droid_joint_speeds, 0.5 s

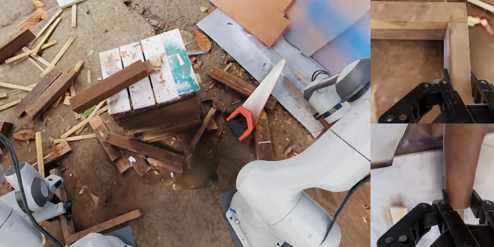R joints -62 57 1 -111 9 175 -86, 273 -770 51, 7 -7 -100, -24 97 -8, 32. L joints 24 54 9 -136 18 159 8, 188 460 24, -54 -3 -84, -6 100 0, 26. Camera 68 -37 1187, 30 -10 -95, -31 -95 0

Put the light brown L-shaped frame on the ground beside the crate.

[0.00, -0.01, 0.00, -0.01, 0.00, 0.00, 0.00, 1.00, 0.00, -0.05, 0.01, -0.04, 0.01, -0.02, 0.01, 1.00]
